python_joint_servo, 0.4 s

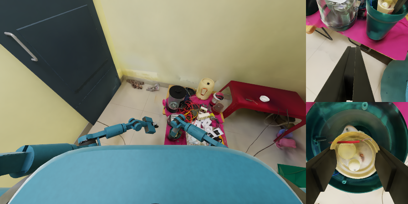R joints 123 -102 42 36 19 -69 -13, 420 -207 126, -1 0 -100, -79 61 1, 45. L joints -107 -99 153 -48 -38 26 36, 457 -32 176, 19 -64 -74, -96 -27 -1, 0. Torso joints 137. Base. Camera 64 2 1095, 60 0 -80, 0 -100 0
right.servo_j([2.148, -1.778, 0.728, 0.634, 0.326, -1.198, -0.221])
right.gripper.move(0.045)
left.servo_j([-1.876, -1.730, 2.678, -0.839, -0.661, 0.454, 0.620])
left.gripper.move(0.000)
torso.move(0.137)
base.move(0.000, 0.000, 0.000)

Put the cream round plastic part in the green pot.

right.servo_j([2.169, -1.803, 0.712, 0.495, 0.349, -1.097, -0.241])
right.gripper.move(0.038)
